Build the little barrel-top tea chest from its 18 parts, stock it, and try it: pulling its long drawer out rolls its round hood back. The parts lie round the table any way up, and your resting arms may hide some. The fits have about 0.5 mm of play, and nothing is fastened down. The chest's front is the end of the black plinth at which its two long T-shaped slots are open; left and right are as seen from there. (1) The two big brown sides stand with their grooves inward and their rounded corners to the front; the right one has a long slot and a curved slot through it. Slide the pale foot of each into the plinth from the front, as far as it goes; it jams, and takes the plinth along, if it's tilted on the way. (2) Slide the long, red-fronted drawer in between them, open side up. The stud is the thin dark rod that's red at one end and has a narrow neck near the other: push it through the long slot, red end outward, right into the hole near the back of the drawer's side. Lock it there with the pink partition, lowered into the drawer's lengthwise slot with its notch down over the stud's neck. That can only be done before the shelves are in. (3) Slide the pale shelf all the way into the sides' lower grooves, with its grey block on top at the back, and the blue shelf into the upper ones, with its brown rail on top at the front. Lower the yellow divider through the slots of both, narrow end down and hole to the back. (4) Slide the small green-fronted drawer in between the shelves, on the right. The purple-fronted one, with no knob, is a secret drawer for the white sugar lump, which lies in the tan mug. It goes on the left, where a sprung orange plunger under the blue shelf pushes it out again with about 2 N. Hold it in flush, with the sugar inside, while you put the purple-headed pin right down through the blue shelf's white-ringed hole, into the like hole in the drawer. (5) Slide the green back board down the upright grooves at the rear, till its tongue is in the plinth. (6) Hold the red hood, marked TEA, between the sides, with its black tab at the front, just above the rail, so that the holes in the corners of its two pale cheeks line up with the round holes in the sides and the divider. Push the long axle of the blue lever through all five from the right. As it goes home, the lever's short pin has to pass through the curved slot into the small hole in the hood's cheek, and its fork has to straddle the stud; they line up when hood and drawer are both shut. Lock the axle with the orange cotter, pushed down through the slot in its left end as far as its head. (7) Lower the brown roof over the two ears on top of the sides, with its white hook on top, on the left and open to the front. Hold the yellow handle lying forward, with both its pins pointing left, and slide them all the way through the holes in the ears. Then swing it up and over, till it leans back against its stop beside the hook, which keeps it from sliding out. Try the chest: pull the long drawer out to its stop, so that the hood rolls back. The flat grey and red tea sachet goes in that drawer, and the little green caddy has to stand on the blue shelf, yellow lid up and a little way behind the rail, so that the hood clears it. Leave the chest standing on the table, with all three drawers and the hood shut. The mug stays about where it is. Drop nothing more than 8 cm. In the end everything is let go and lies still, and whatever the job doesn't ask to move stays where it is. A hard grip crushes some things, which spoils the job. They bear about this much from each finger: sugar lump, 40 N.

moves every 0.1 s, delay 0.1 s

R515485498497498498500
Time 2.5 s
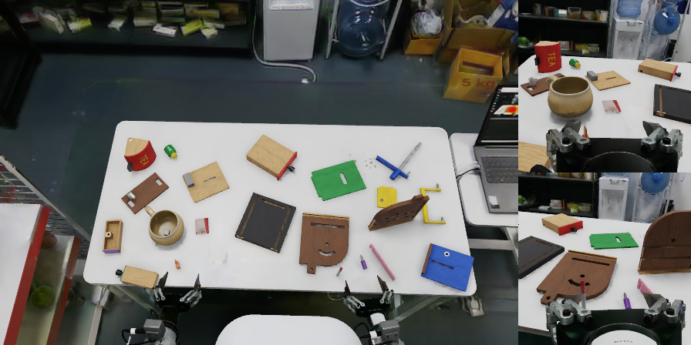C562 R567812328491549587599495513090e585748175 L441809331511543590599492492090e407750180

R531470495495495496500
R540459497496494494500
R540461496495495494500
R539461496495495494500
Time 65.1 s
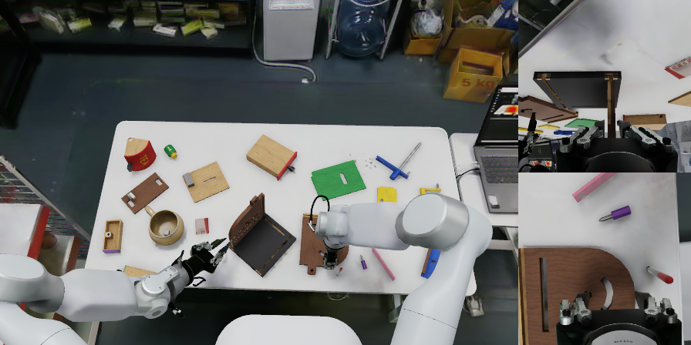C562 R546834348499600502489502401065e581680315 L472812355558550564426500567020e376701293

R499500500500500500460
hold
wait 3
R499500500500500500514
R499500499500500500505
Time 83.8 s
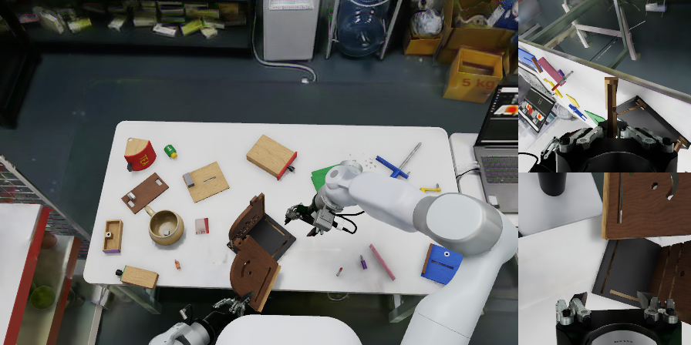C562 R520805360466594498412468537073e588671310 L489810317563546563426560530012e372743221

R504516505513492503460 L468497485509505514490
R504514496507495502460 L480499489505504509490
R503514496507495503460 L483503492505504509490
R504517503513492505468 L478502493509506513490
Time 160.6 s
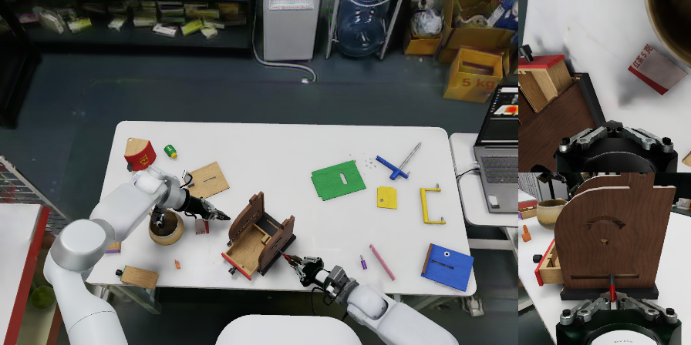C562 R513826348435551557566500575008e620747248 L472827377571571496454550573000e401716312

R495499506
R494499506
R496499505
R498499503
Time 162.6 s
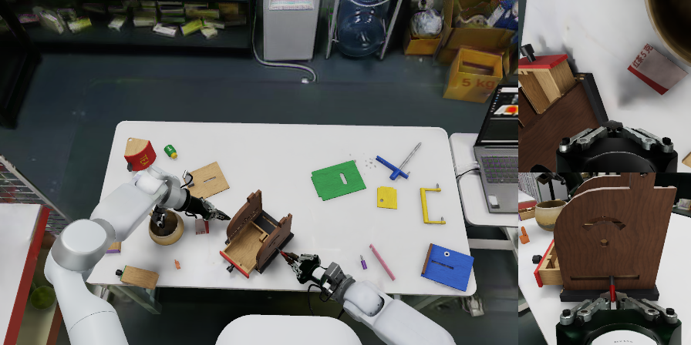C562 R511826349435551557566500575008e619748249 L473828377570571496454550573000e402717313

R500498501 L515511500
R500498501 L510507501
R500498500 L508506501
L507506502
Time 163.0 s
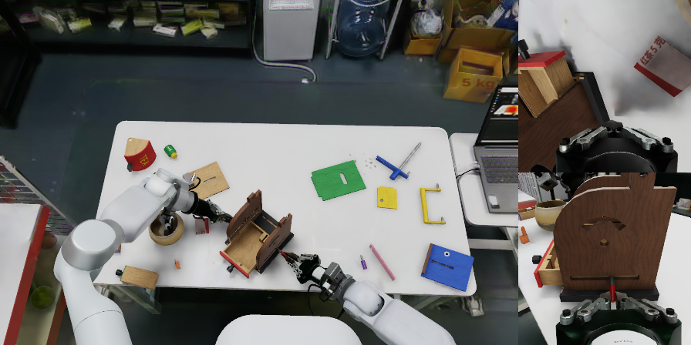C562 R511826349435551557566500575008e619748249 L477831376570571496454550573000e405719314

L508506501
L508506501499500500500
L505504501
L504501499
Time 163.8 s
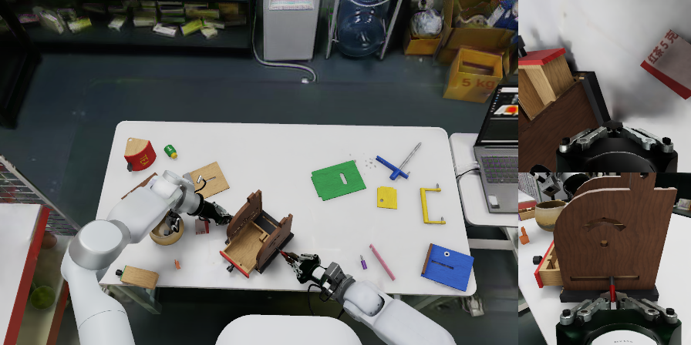C562 R511826349435551557566500575008e619748249 L481834375570571495454551573000e407721314

L503498500
L503498501
L502498501
L502498501
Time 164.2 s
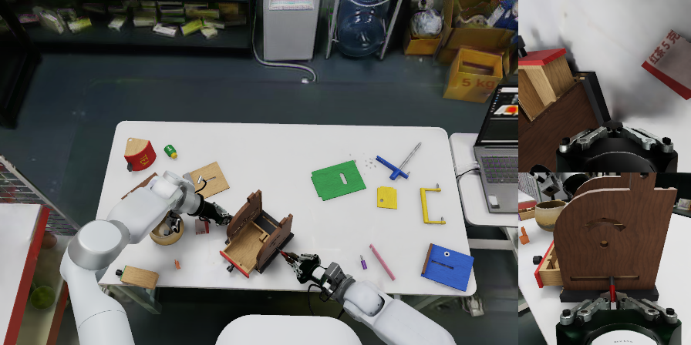C562 R511826349435551557566500575008e619748249 L481834376570571495454550573000e407721314

L502498501
L502499500
L502499500
hold
R498500502
R497500503
R496500503
R496500504
R495500504
R495499504
R495499504
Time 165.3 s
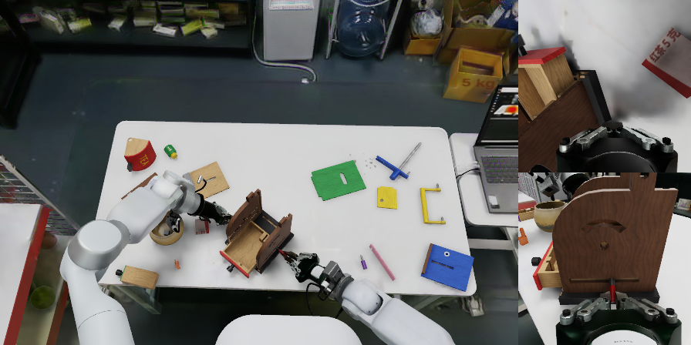C562 R510826350435551557566500575008e618749250 L481834376570571495454550573000e406721314

R495500504
R495500505
R495500504
R496500503
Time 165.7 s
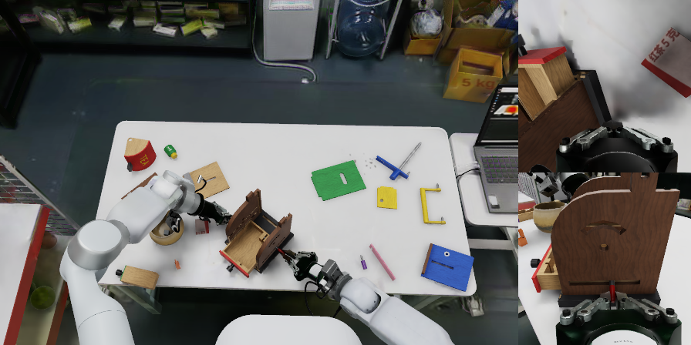C562 R509826351435551557566500575008e617750250 L481834376570571496453550573000e406721314

R497500502
R498500502
R498500501
hold
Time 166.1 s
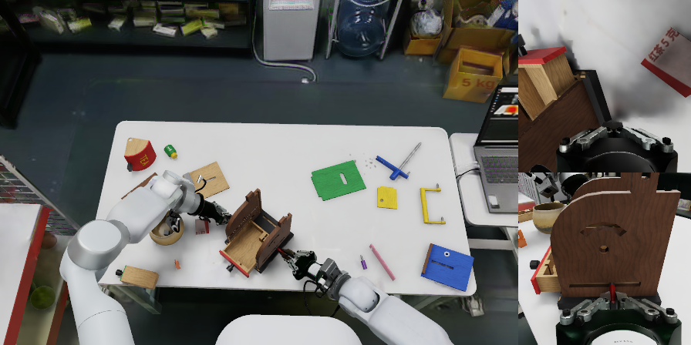C562 R508825352435550557566500575008e617750251 L481834376570571496453550573000e406721314

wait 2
R499500500500500500514
R500500500500500500511
R500501499500500500508
R503504498
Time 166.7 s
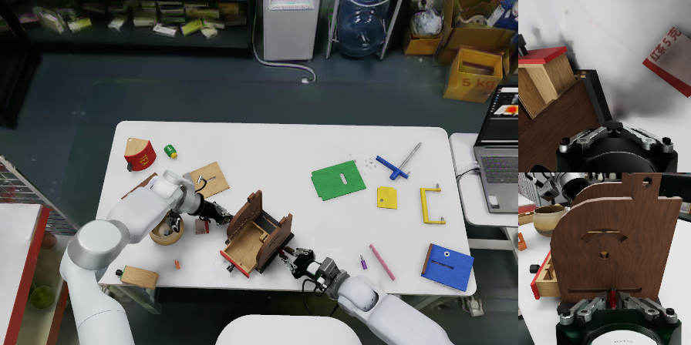C562 R507824353435549557566500575017e617750251 L481833376570571495454551573000e406721314

R503504498
R502504498
R502503499
R501502499
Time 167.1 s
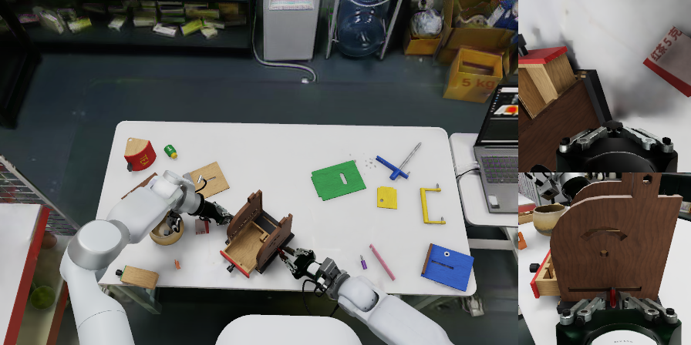C562 R508825353435550557566500575017e617750251 L481833376570571495454551573000e407721314

hold
R502499498 L496501503
R505498496 L493501506
R507494494 L488496506
R508491493 L482492506
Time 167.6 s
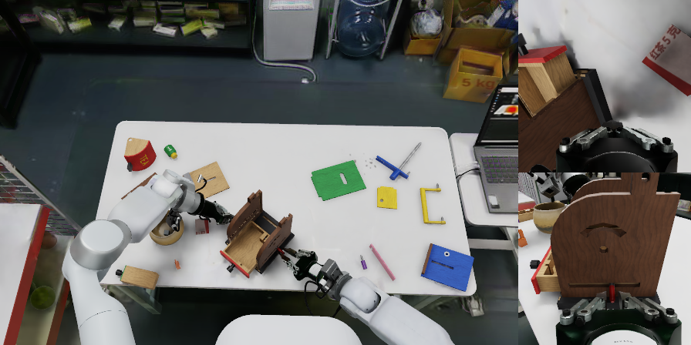C562 R509825351435551557566500575017e618749250 L482833376571570494455552573000e407721314

R509490492 L479490507
R509490491 L480492508
R508491492 L484494507
R506492494 L485495506
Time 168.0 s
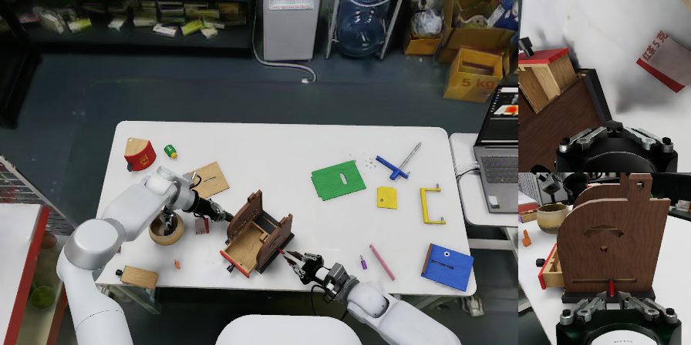C562 R514822347435551557566500575017e621745247 L478829377571570494455552573000e405719314

R502495497 L487498505
R500497500 L487498505
R499498501 L487497505
R499498501 L485495506
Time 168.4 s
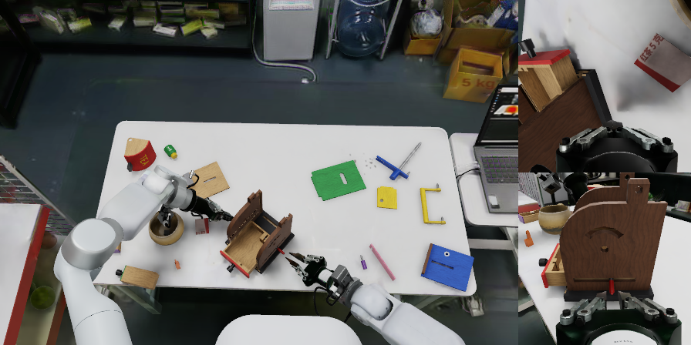C562 R515821346435550557566500575017e623743246 L476828377571570494455552573000e404718314

R499498501 L484495506
R499498501 L485495506
R499499500 L487497506
R499499500 L490499505
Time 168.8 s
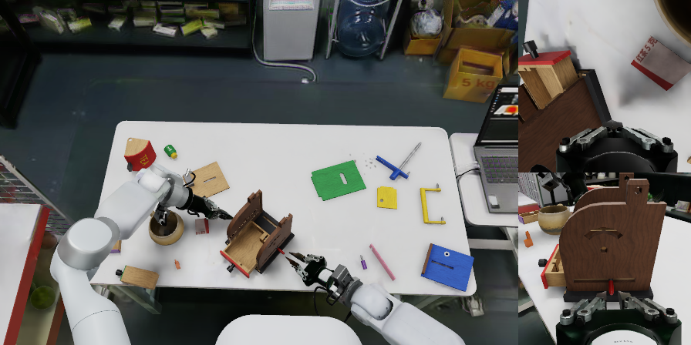C562 R515821347435550557566500575017e623743246 L474826377571570494455552573000e403717314

L490501505
L490501505
L490501505
L491501504
L493500504
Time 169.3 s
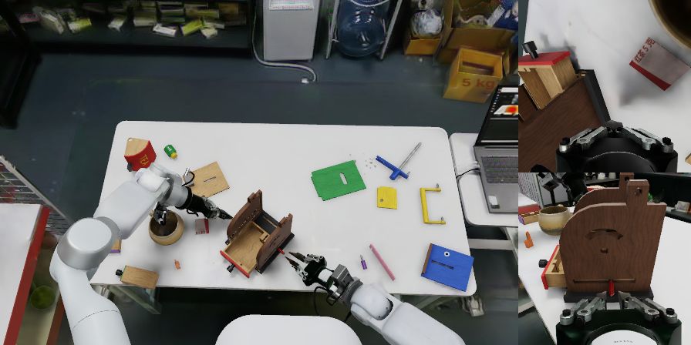C562 R515820347435550557566500575017e623743246 L473826378571570494455551573000e403717313

L496500503
L498500501
hold
hold
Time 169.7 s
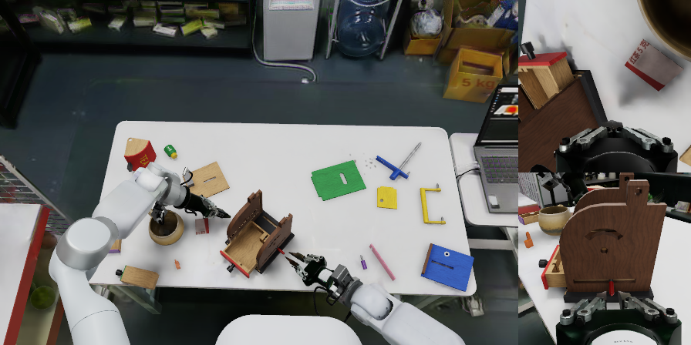C562 R515820347435550557566500575017e623743246 L472826379570571495454551573000e403717313

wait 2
R498491500505495497507
R495481500510489494506
R496477500512487493505
R496478499513488493500
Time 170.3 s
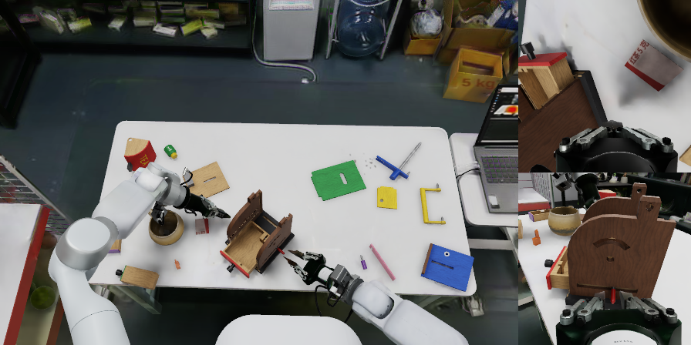C562 R513814347432548555556487582023e624740247 L472826378570571495454551573000e403717313

R497480497512488493500
R497481495512487493500
R499482496512487492500
R500483495512487492500
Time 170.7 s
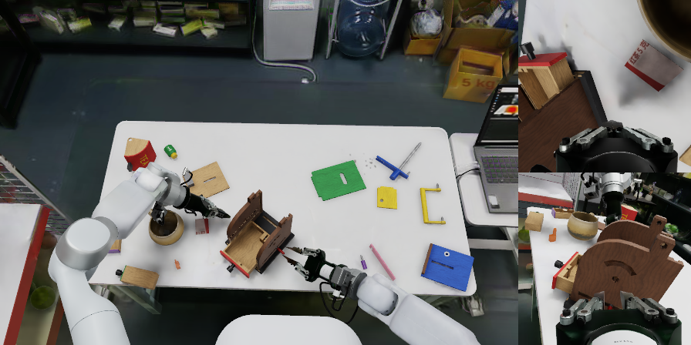C562 R512807345428547551540469586023e626736248 L472826378570571495454551573000e403716313

R501484494512487493500
R502486493512487493500
R503488493512487492500
R503489493511487492500
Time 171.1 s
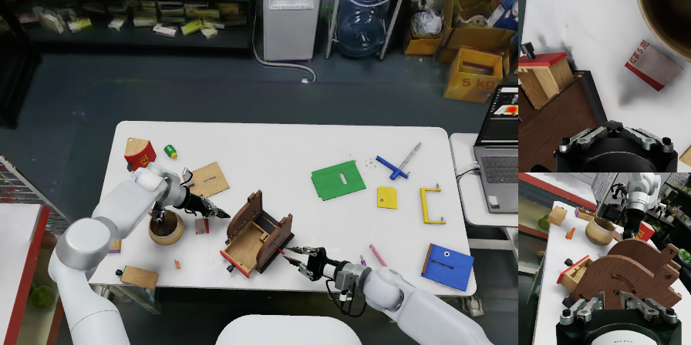C562 R512801343424546545519450584023e628731249 L472826378570571495454551573000e403716313

R504491492511487492500
R506493492512487492500
R507496491511487492500
R508497491510488492500
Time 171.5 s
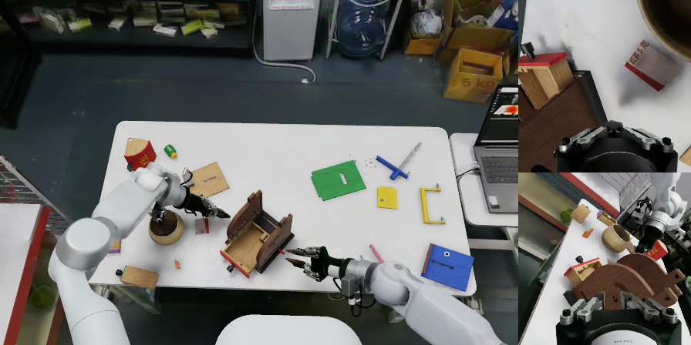C562 R513797339421549538497435576023e630727249 L472826378570571495454551573000e403716313

R509499492511488491500
R510501491511487491500
R512502491510486491500
R514504493510487491500
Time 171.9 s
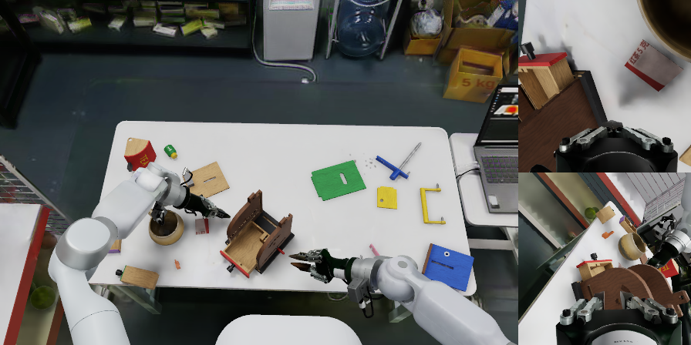C562 R516796335421553530474426562023e631723248 L472826378570571495454551573000e403716313

R516506495510488490500e501498496
R517508494509487490500e501498496
R518508496509487491500
R521510497509488490500
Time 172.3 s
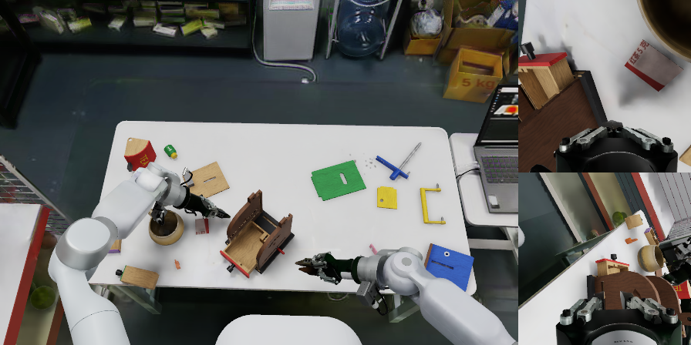C562 R522799331424561521450424542023e632722248 L472826378570571495454551573000e403716313

R523511498509488490500
R523511498509488489500
R525513500509488489500
R526513500509487489500
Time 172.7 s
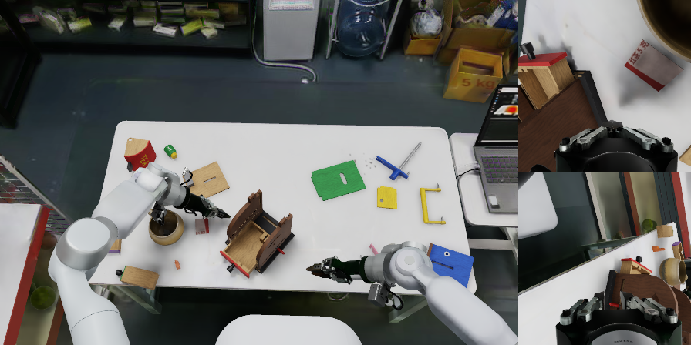C562 R530804329430570515433429521023e632720248 L472826378570571495454551573000e403716313

R530514502508488488500
R530513503508489488500
R532513504507489488500
R534514503507488488500
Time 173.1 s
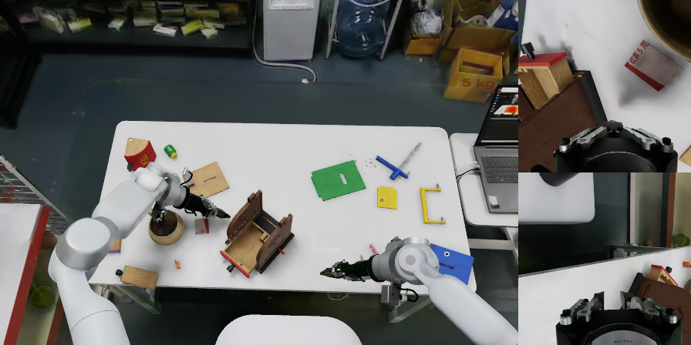C562 R542810328441580512420441500023e633717249 L472826378570571495454551573000e403716313

R536514504506488487500
R538514503505489486500
R526508504504494491500
R526507503503494492500
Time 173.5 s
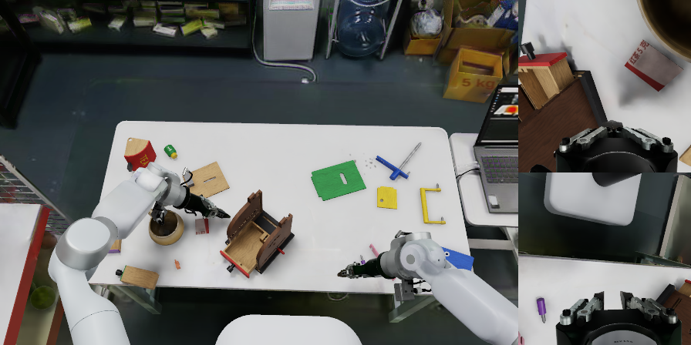C562 R553815329452587510413454484023e634710253 L472826378570571495454551573000e403716313

R533510503504491489500
R529507505503494491500
R528506504503495491500
R535507504504492488500
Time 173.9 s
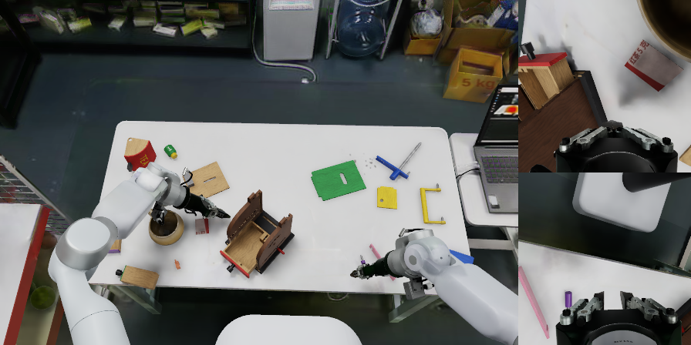C562 R565818330464593510410468472023e634704255 L472826378570571495454551573000e403716313

R531505503503494490500
R531503504502494490500
R534503504502493489500
R533502505503494490500
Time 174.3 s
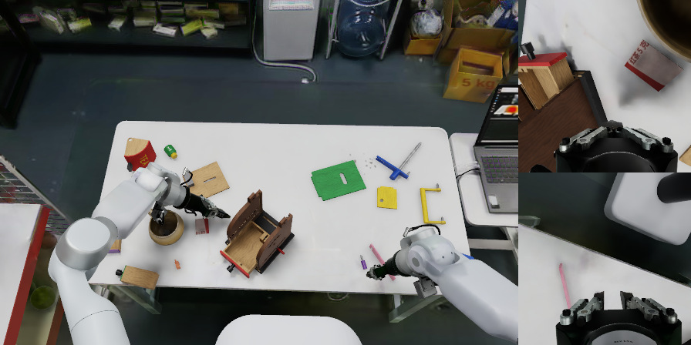C562 R576820331476596510409481463023e634700256 L472826378570571495454551573000e403716313

R519501502501497494500
R516500500500499495500
R519499502501498494500
R519499502502497495500
